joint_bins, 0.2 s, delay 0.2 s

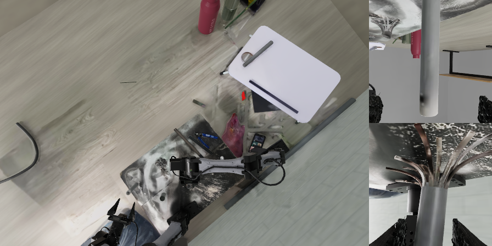R joints 59 142 126 -69 -50 97, 142 183 363, -63 45 -63, -58 -81 0, 40. L joints 61 115 82 -90 58 -53, 258 488 408, 60 -67 -45, 74 67 -1, 78. Camera 374 56 1330, 6 -4 -100, -56 -83 0

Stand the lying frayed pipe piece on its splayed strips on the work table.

128 128 126 131 129 129 103 128 128 128 128 128 128 212
